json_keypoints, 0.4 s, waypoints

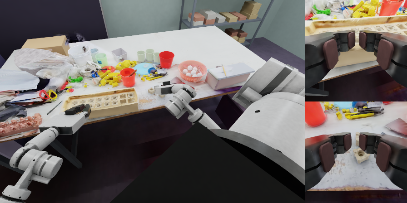R 586 -594 80, 71 -33 -63, -48 -87 -8, 27. L 750 -120 103, 63 -62 -47, -69 -72 1, 22. Base. Head -42 48. Camera 45 -42 785, 50 -45 -74, -67 -74 -1
{"right": {"points": [501.0, -554.8, 155.2, 597.0, -573.6, 81.8, 574.3, -615.0, 78.0]}, "left": {"points": [674.6, -46.4, 159.8, 735.8, -135.4, 103.3, 764.9, -105.2, 103.0]}, "base": [0.0, 0.0, 0.000], "head": [-0.736, 0.836]}

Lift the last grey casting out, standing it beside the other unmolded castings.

{"right": {"points": [516.9, -502.1, 201.1, 613.5, -547.3, 141.4, 583.2, -583.4, 138.4]}, "left": {"points": [675.1, -47.0, 161.5, 735.7, -135.1, 103.2, 764.9, -104.9, 103.0]}, "base": [-0.1, 0.0, 0.000]}
